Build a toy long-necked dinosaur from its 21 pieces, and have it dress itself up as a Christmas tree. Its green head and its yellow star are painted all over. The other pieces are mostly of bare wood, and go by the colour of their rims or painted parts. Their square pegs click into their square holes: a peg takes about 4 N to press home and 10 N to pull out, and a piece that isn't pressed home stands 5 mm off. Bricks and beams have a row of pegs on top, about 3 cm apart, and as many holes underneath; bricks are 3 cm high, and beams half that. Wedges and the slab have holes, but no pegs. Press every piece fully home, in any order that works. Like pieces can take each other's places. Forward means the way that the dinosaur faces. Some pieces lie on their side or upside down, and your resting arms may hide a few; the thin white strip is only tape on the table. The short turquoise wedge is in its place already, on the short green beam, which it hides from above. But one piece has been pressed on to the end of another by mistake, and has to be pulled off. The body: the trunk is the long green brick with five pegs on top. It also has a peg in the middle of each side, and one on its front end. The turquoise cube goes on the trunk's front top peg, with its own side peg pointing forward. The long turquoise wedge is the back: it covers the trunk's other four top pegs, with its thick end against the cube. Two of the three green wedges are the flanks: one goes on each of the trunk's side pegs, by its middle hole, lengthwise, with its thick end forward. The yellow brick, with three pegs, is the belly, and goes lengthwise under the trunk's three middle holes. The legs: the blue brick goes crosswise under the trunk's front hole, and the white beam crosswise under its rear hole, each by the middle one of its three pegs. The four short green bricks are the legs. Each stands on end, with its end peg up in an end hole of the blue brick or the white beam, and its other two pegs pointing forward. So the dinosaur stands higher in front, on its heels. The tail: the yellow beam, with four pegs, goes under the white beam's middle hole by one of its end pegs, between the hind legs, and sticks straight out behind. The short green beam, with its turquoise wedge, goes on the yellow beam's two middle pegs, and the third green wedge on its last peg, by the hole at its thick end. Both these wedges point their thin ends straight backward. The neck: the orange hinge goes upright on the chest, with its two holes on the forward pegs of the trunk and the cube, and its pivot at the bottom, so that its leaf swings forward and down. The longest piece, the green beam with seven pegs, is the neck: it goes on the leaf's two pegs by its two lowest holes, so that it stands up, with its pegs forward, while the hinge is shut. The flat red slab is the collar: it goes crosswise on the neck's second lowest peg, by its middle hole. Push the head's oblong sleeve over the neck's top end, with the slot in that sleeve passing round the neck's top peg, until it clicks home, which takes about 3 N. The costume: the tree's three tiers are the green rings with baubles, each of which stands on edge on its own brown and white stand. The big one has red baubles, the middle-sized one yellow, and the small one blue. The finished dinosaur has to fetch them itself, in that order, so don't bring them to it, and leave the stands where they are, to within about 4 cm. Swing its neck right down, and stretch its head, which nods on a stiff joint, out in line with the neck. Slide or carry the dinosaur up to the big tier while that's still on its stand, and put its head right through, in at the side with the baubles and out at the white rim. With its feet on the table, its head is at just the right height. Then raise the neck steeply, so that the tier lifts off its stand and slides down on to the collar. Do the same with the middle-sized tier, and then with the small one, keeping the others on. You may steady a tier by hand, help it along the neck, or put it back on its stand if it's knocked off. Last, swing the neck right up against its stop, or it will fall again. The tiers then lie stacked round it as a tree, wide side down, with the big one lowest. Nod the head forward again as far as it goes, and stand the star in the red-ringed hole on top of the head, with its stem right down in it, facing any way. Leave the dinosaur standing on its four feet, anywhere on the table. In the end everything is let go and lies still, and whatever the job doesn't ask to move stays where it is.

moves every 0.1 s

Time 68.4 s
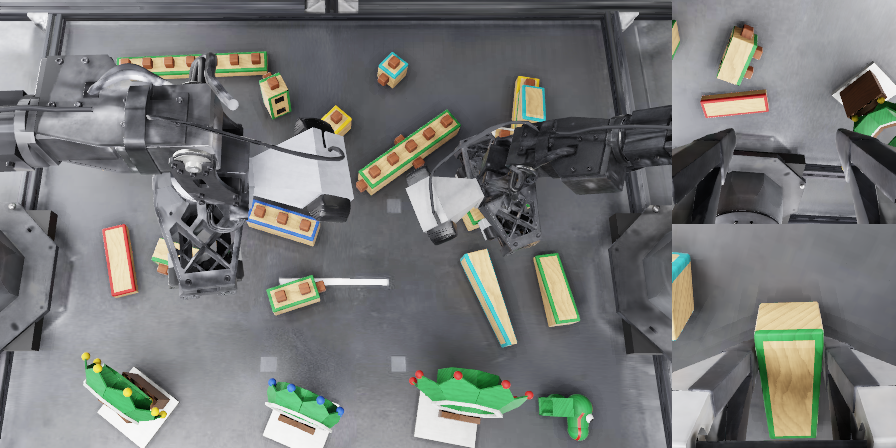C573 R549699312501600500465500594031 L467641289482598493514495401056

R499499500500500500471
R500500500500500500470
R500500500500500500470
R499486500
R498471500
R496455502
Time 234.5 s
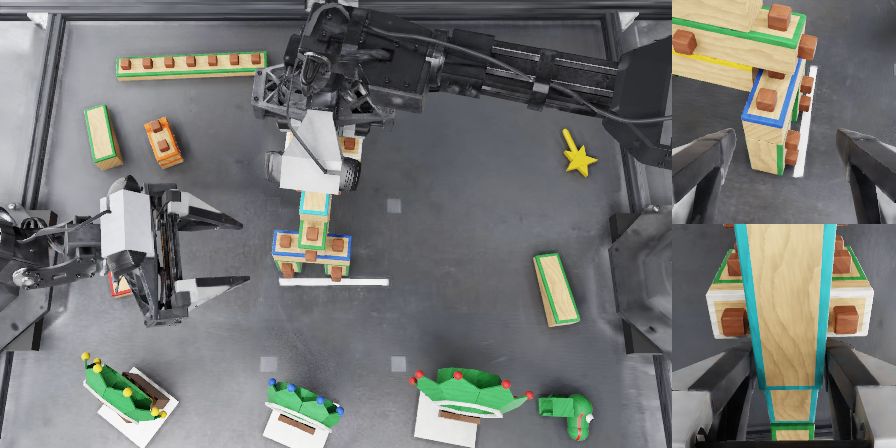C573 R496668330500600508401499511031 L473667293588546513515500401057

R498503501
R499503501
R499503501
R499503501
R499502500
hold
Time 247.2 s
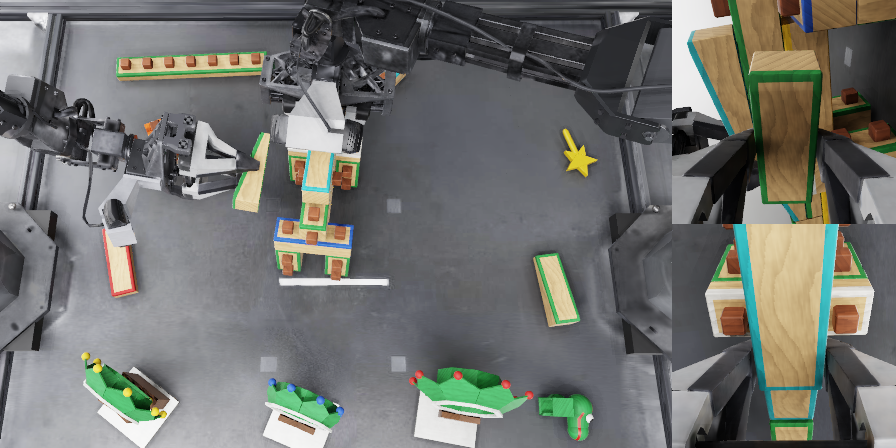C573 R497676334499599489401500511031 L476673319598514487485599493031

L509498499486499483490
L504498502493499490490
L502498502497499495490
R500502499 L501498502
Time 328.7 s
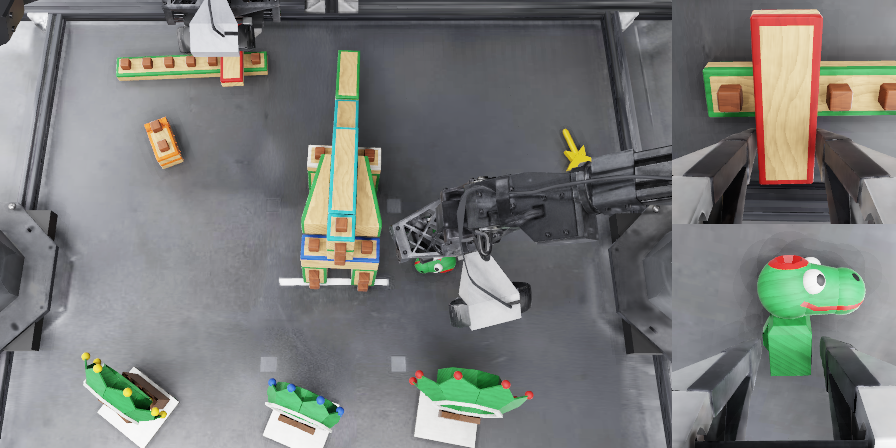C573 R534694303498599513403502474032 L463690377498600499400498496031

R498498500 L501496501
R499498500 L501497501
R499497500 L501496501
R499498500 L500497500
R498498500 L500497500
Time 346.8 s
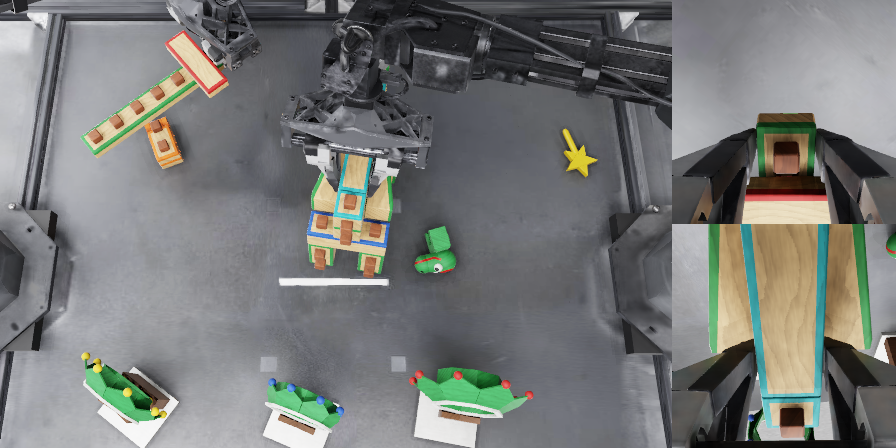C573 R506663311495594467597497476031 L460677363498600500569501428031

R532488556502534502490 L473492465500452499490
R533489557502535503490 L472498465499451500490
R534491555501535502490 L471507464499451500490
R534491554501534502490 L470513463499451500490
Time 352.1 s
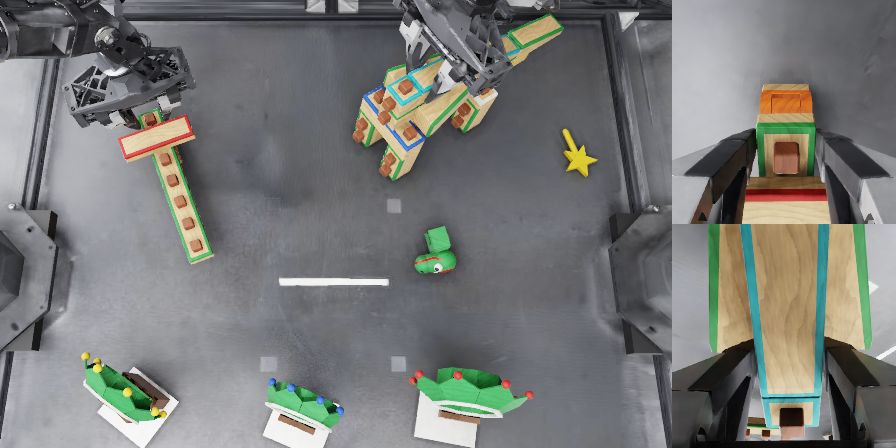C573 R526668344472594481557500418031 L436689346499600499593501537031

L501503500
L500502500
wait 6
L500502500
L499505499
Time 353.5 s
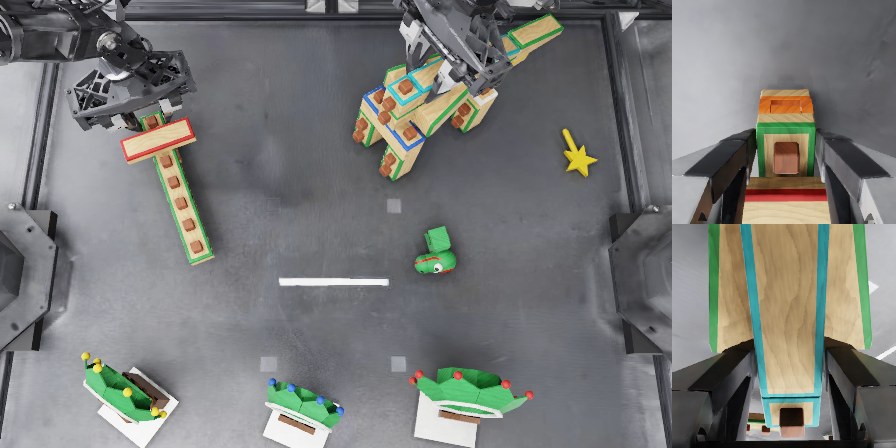C573 R526668344472594481557500418031 L436691346500600499593500537032

L496507498501501503490
L497506498503501504490
L497506498500501505490
L496507498495501505490
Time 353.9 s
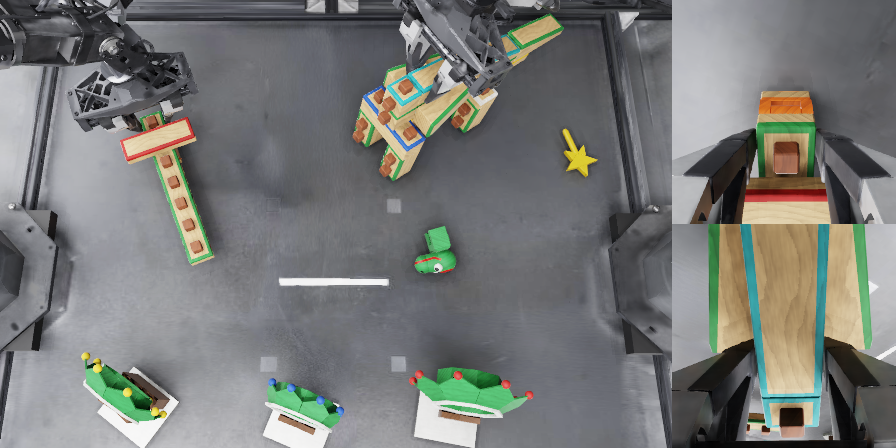C573 R526668344472594481557500418031 L436690346498600501593502536032

L496508498494501501490
L496508498494500497490
L496508497498500497490
L497508497503499497490
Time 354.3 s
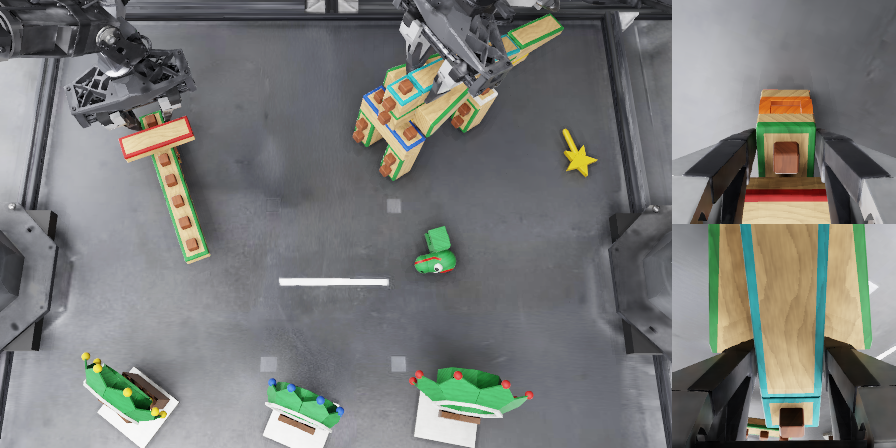C573 R526668344472594481557500418031 L436691346501600498594500535032

L497507498503499501490
L497507497501500505490
L498507498499500504490
L497507498497500503490
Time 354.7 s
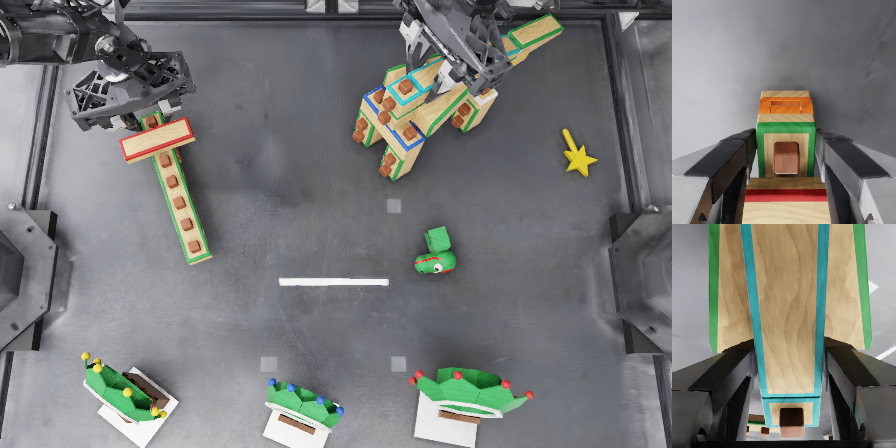C573 R526668344472594481557500418031 L436691346500600501593500536032

L497507498497500502490
L496507497498500502490
L496507497498500502490
L497507497
L497508497498500502490
L496507498
L497507497
L497507497
L497507497
L497507497
L497507497
L497507497501500503490
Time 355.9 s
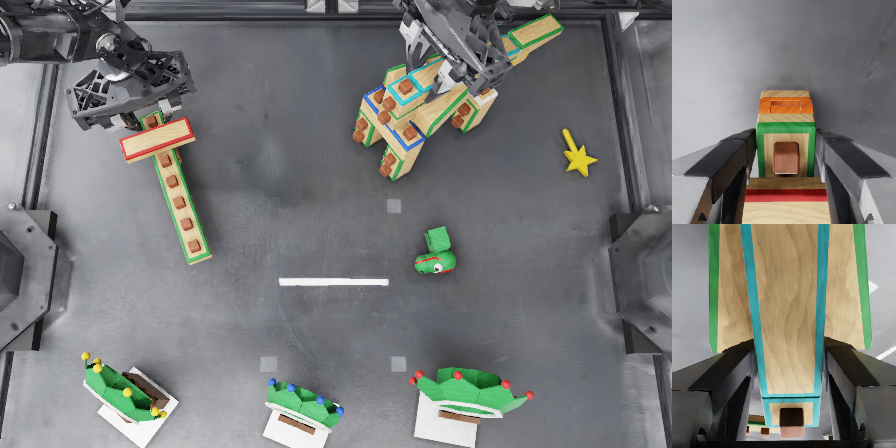C573 R526668344472594481557500418031 L436691346500600500593500536032

L497506497504500504490
L497506498499500506490
L497507498493500506490
L496508498491500501490
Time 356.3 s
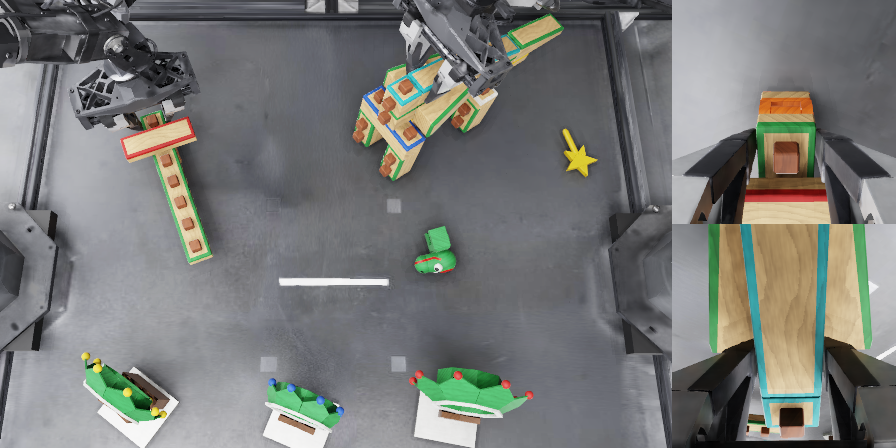C573 R526668344472594481557500418031 L436690346496600500593503536032

L496508497492500495490
L496508497498499494490
L497508497505499496490
L497507497505499502490
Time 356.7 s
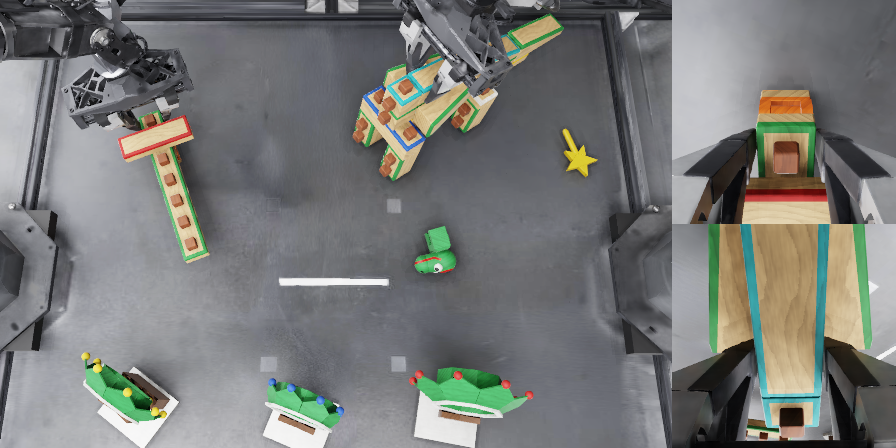C573 R526668344472594481557500418031 L436690346503600499593498536032

L498506497503500507490
L498507497499501505490
L497507497496501503490
L497507497496500502490
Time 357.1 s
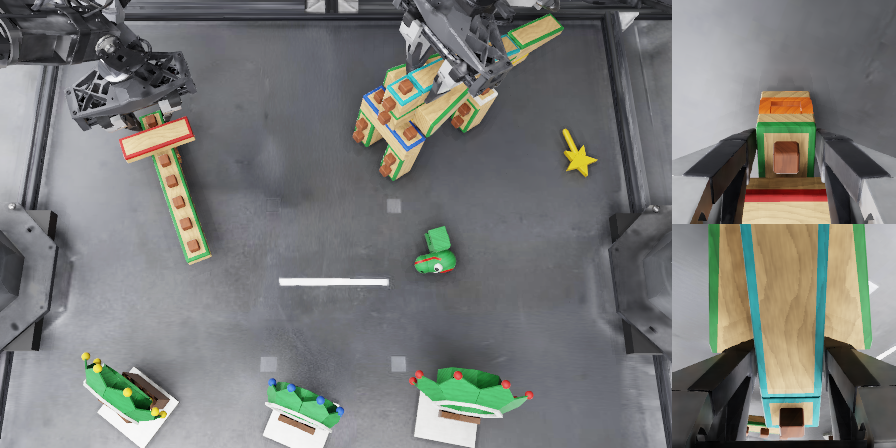C573 R526668344472594481557500418031 L436691346500600501593500536032

L497507497497500502490
L497507497497500502490
L497508497497500502490
L497507496498500502490
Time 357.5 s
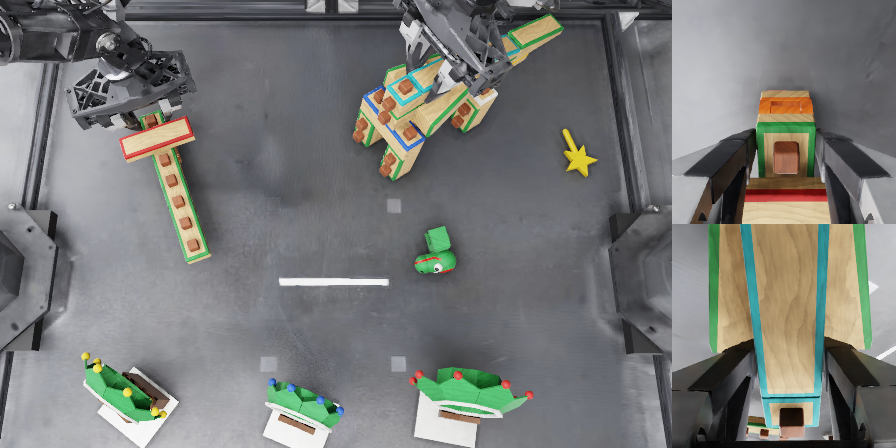C573 R526668344472594481557500418031 L436691346500600500593500536032

L497507496
L497507496
L497507497
L498498499499499501490
L500490500499499500490
L506486500501495497490
L513483502504492494490
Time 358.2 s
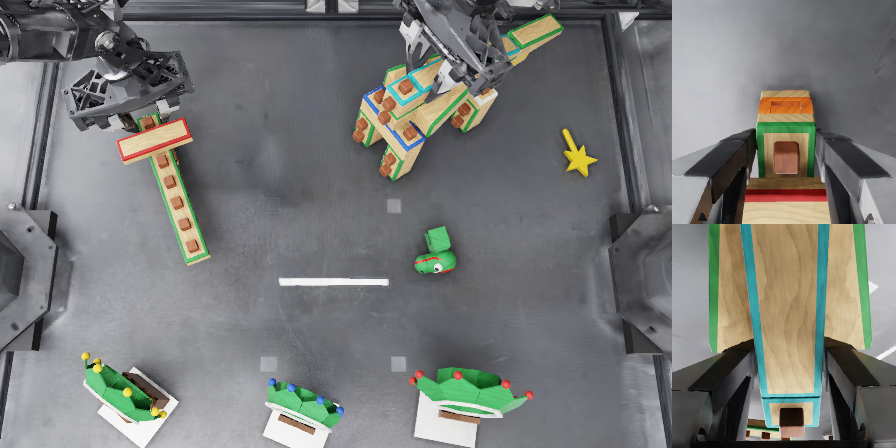C573 R526668344472594481557500418031 L436689345499600499592501539031

L530482503510484487490
L542483502513478481490
L555481493512473473490
L561478488511470467490
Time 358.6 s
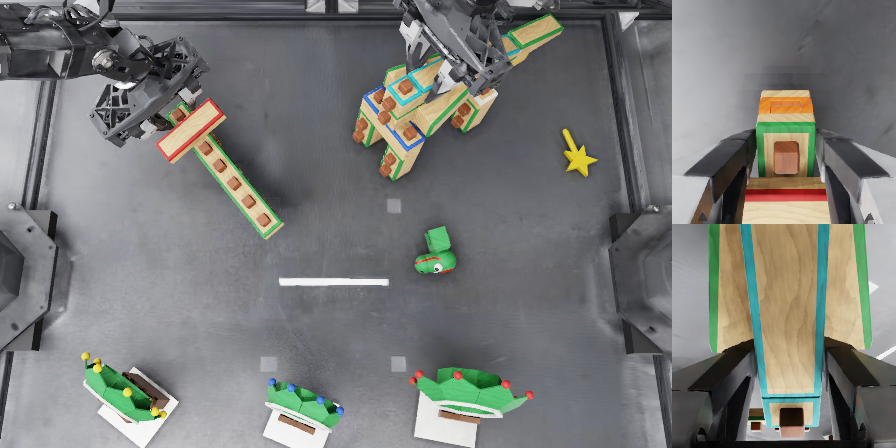C573 R526668344472594481557500418031 L449685345521597515572474565031

L562472481505471463490
L561468475501474460490
L559468470494477459490
L560470465491482460490
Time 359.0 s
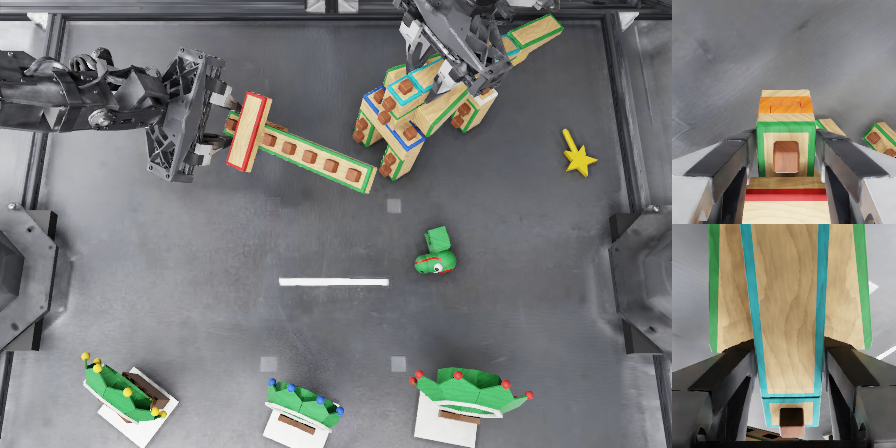C573 R526668344472594481557500418031 L470676337555579527527453584031

L560475464486483459490
L560478462484483458490
L550483468483480458490
L541484474482476458490
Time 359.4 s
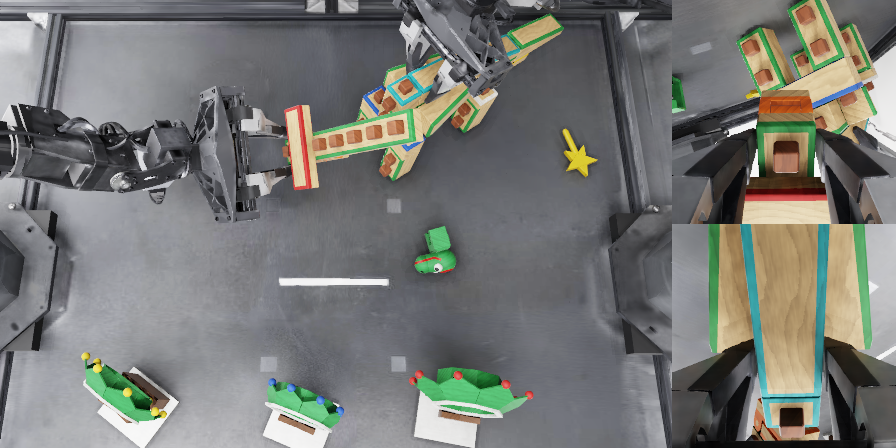C573 R526668344472594481557500418031 L489670325581550530484469594031

L526486488485472460490
L516489496488470462490
L518498510493476472490
L525506518497484482490
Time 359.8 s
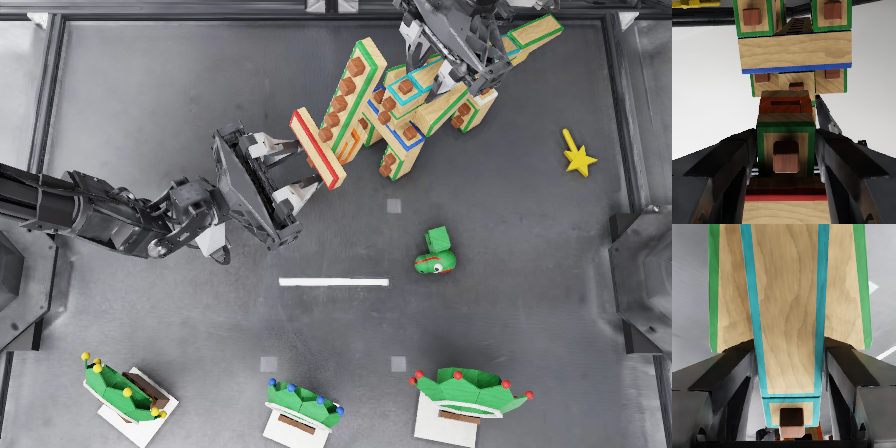C573 R526668344472594481557500418031 L497670324583525551449495586031

L526506521499492490490
L522504518500497494490
L513499512500499496490
L508495505501499497490
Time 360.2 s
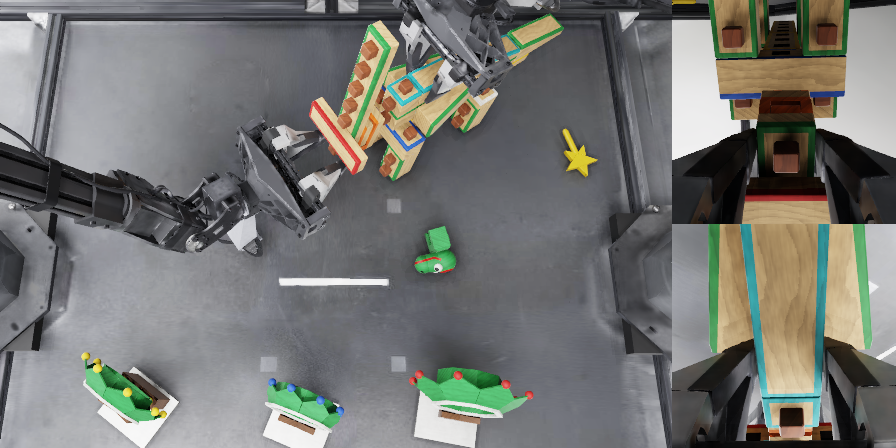C573 R526668344472594481557500418031 L502674329581522555444498583031

L506492500501500497490
L505491499500500496490
L504491499500500497490
L504491499501500497490
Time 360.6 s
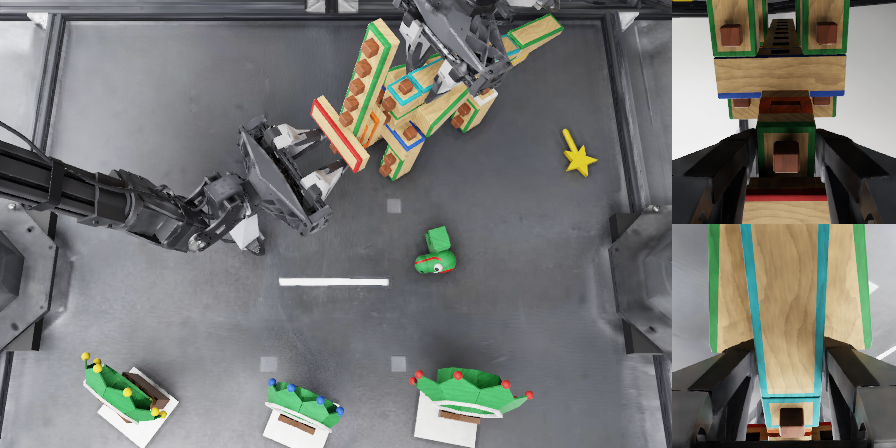C573 R526668344472594481557500418031 L503674329581521555444498583031

L503493499
L503494499
L502496499
L501497499
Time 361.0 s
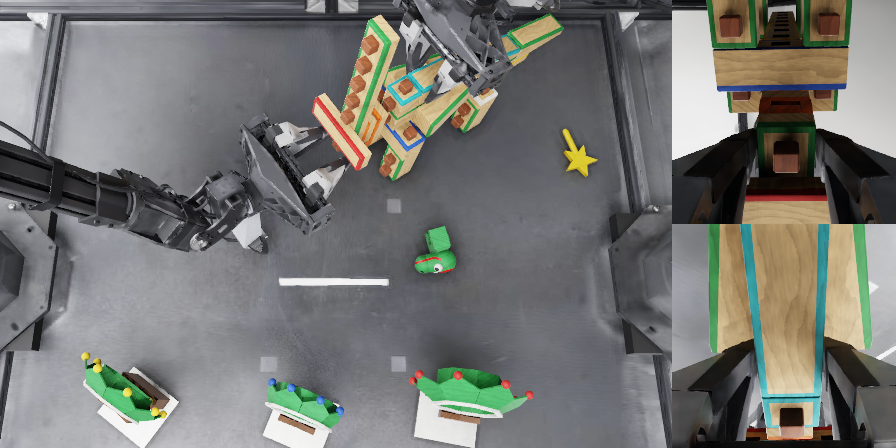C573 R526668344472594481557500418031 L503672330581519556444498583031

L500498499
L500498499
L500498499
L500498499
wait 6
L502499502500500498490
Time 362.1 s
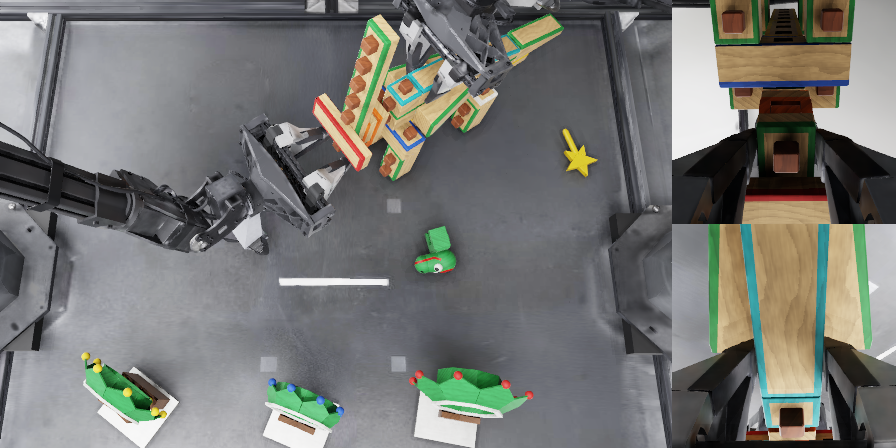C573 R526668344472594481557500418031 L504672329581519555444499583031

L504497503502499496490
L506498504502499496490
L504502503
L503505501
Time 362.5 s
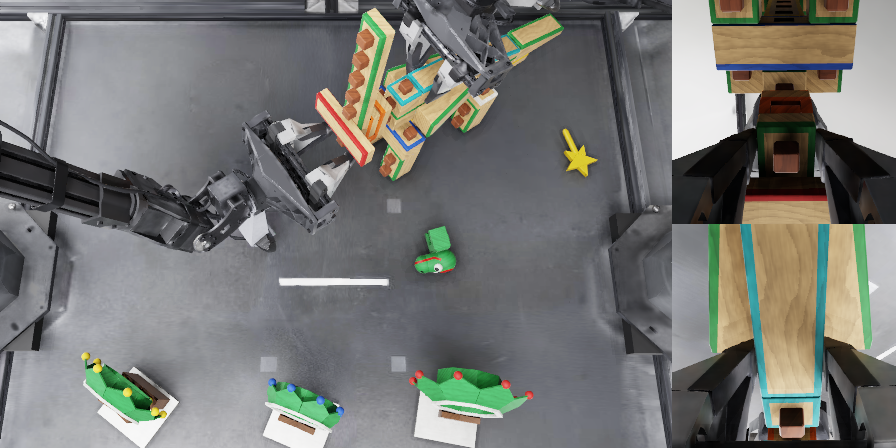C573 R526668344472594481557500418031 L505669330581514556443500582031

L501506502
L501507501
L501506502
L500506502
L500506501
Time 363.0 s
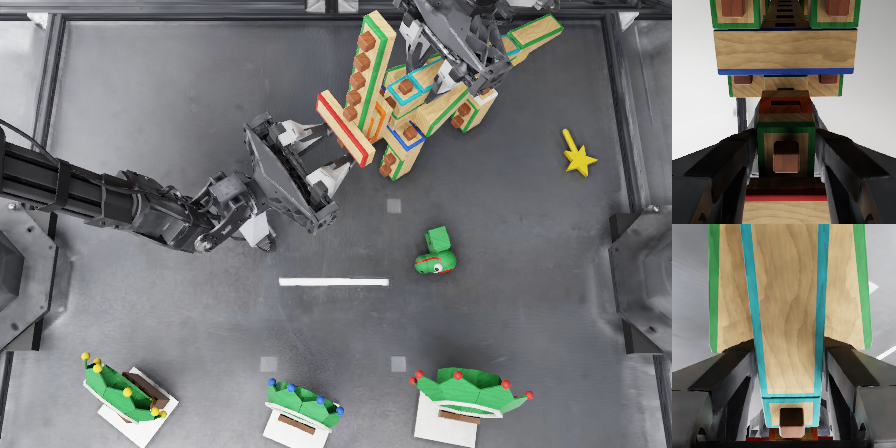C573 R526668344472594481557500418031 L505670330581514556443499582031

L500504501
hold
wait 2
L497500500
L496499500
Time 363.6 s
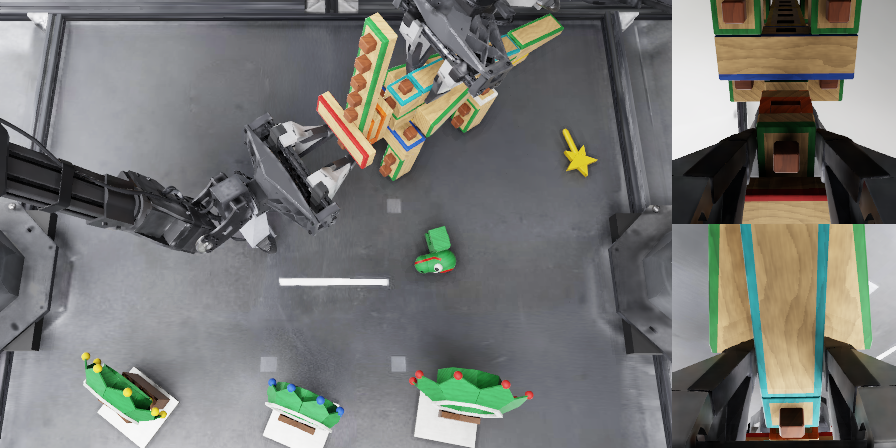C573 R526668344472594481557500418031 L505671330581514556443500582031

L496500501
L498500501
L498500502
L499501503
L499500503
L499500502
L499501502
L499501502
L499501502
hold
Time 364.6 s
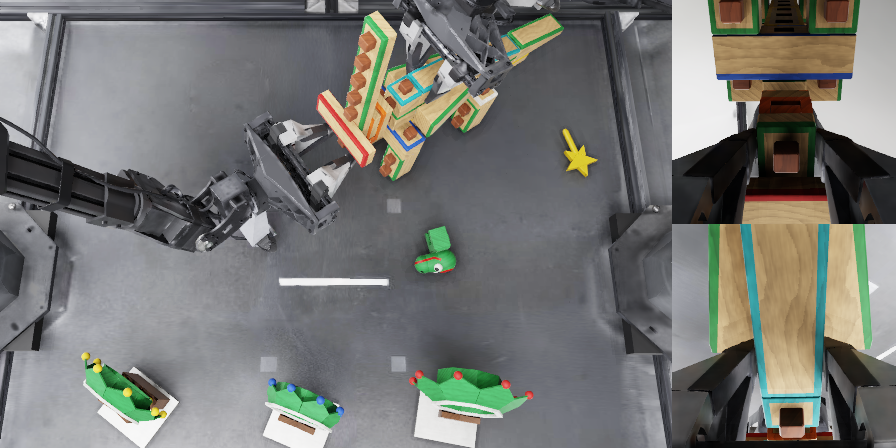C573 R526668344472594481557500418031 L505671330581514556443500582031

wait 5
L501500501
L502500501
L502500502
L503500502
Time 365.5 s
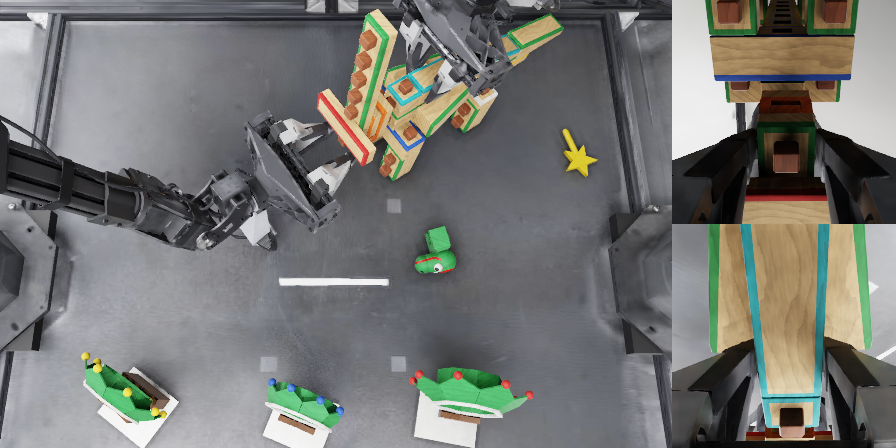C573 R526668344472594481557500418031 L505671331581515556443500582031

L503500502
L504500502
L504499503
L504500503
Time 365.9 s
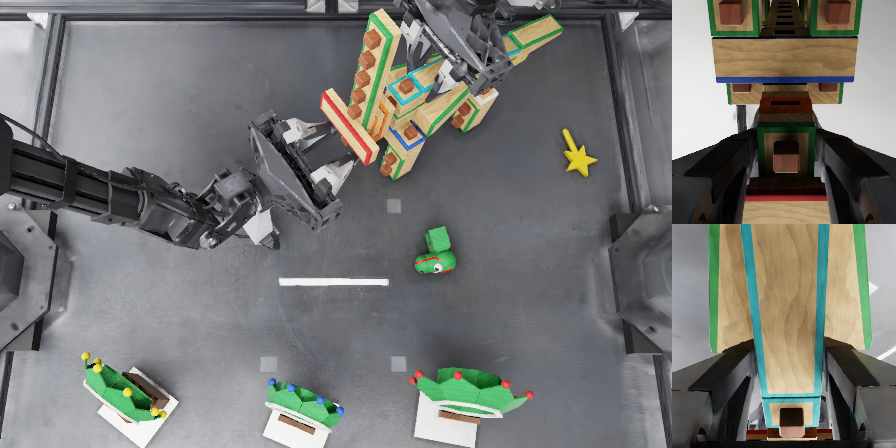C573 R526668345472594481557500418031 L506671331582515556443500582031

L503500503
L501500502
L501499502
L500499502
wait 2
R497500498499500501490 L501500502
R495500495 L502500504
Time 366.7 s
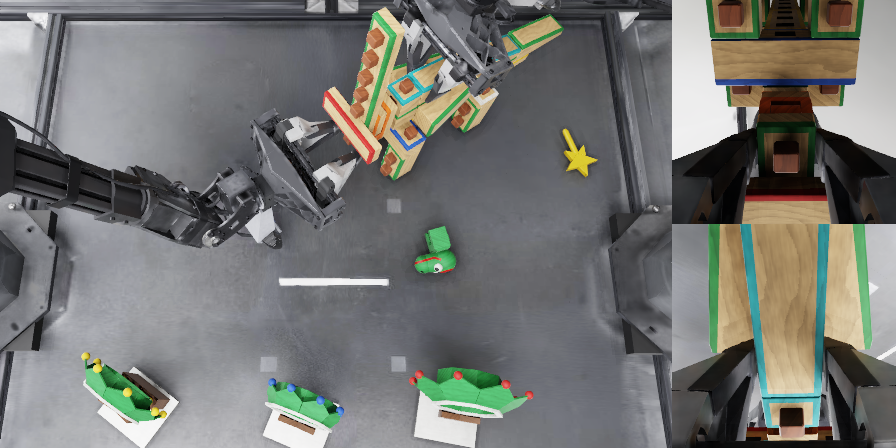C573 R526668345472594481557500418031 L507671331582515556444500583031

R493499493498500502490 L501499503
R492499491498499502490 L500500504
R491498489497499503490 L500499504500499500490
R489497487497499503490 L500498505
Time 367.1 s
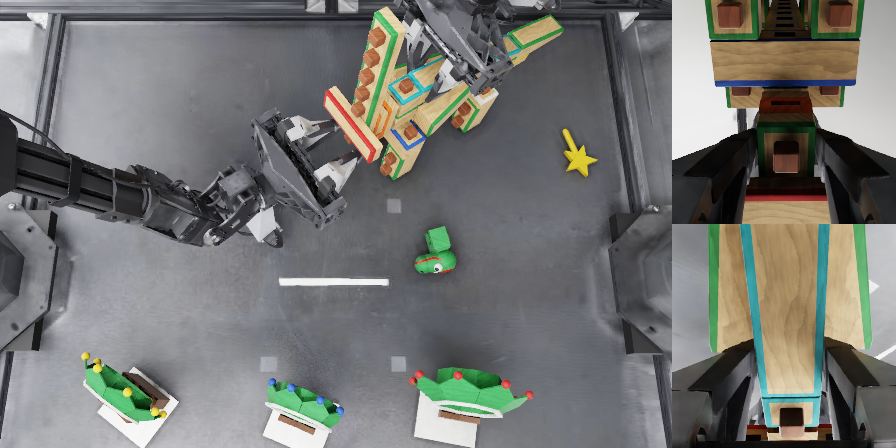C573 R526668345471594481556500417031 L507671332582515556444500583031

R488497485497499503490 L500499505
R486496483496499503490 L499499505500498499490
R484495482496498504490 L499499506
R483495479496498504490 L499499506
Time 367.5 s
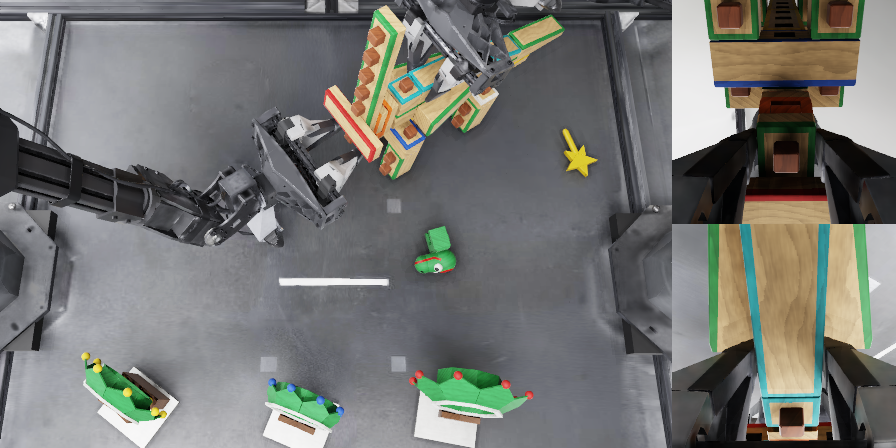C573 R526668345470594480556500417031 L507671332581514556443500582031

R481494477495498504490 L499499507
R480494475495497504490 L499498507
R479493474495497505490 L499498508
R477492472494497505490 L499499508
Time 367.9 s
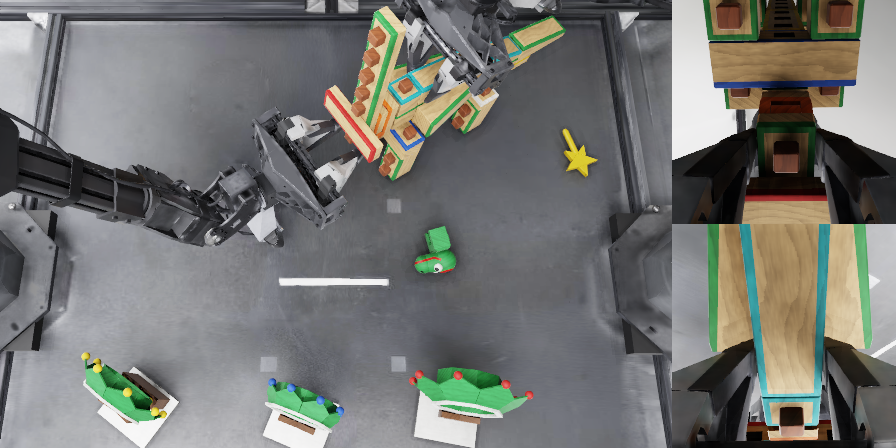C573 R526668344470593480555500416031 L507671332581514556443499582031

R475492470494497505490 L498498509
R474491468494496506490 L498499510
R474491469494496506490 L500499512500497500490
R474491469495496505490 L501499513500497500490
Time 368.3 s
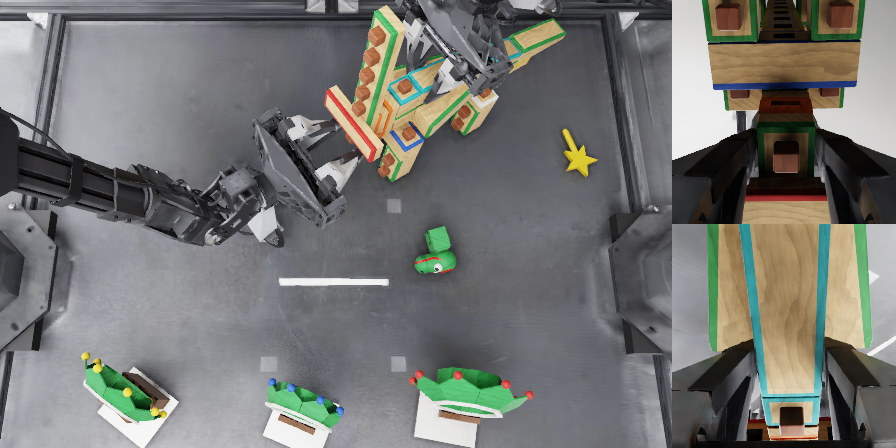C573 R526668344469593479555499416031 L508671332582515556444500583031

R473491467495495506490 L501499514500497500490
R471490465494496506490 L500499514500497499490
R469489463493496507490 L499498515500497499490
R468489461493496507490 L499498516500496499490
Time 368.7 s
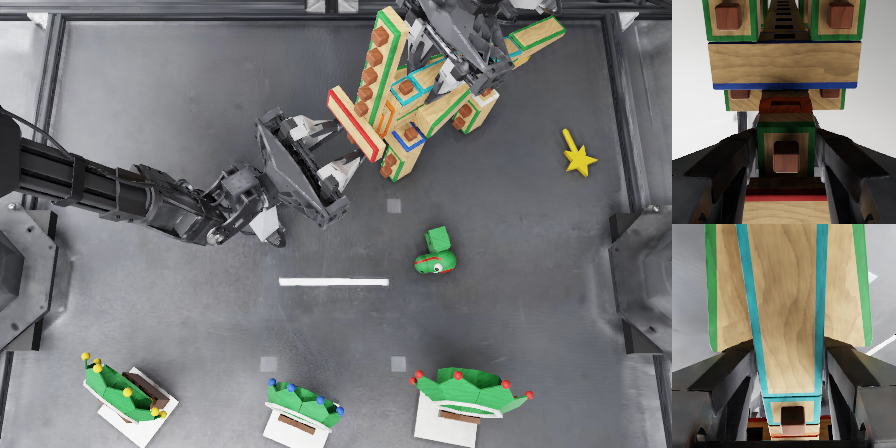C573 R526668344469593478555499416031 L508671332582515556444500583031

R467488459493496507490 L498498517500496499490
R465487457492495508490 L498498517500496499490
R464487456492495508490 L498498518500496499490
R462486453492495509490 L498498519500496499490
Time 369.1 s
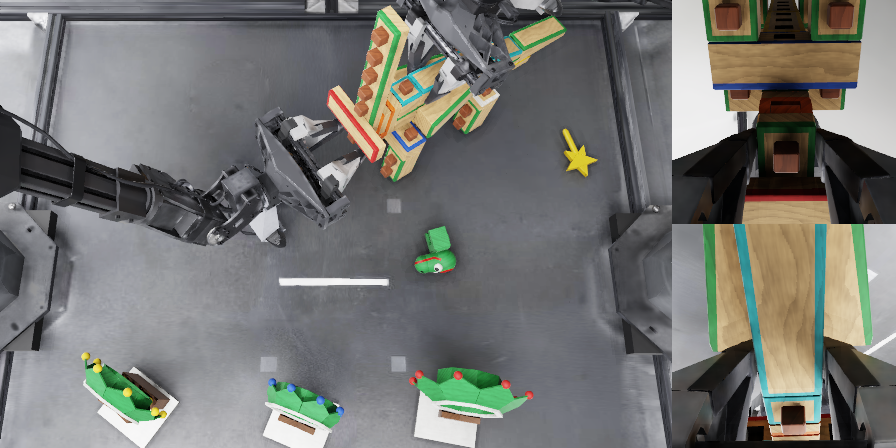C573 R526668344468592478554498416031 L508671332582515556444500583031

R461485451491494509490 L498498520500495499490
R459484449491494509490 L498498520500496499490
R459484449492494509490 L498497519499496501490
R460485449492494509490 L497497519498496503490
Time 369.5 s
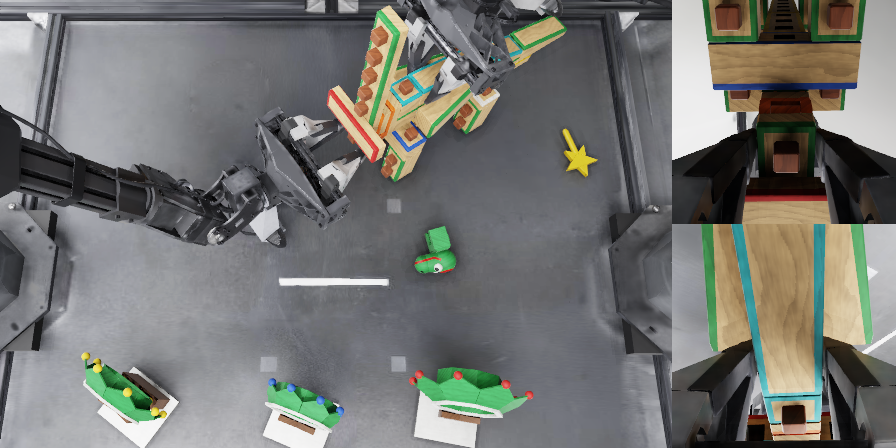C573 R526668344468592477554498416031 L508671332582516556444500583031

R460485450492494509490 L497497520499498501490
R460485450492494509490 L497497521502500497490
R460485450492493508490 L497498520504497495490
R459485449493493508490 L497500519505494495490
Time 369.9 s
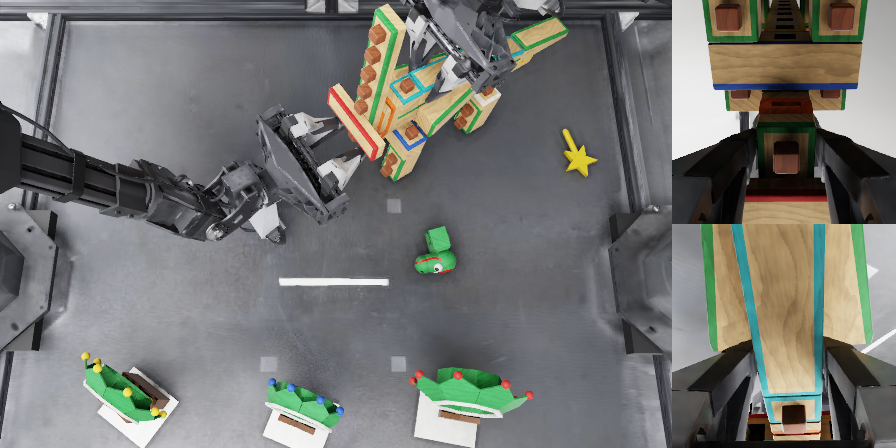C573 R526668344467591477553497415031 L508671332583513555445501583032

R459485448493492508490 L497499517502491499490
R458485448493492508490 L497498517500490502490
R459485449493492508490 L496498517498494503490
R459485449493493508490 L496497519498498502490
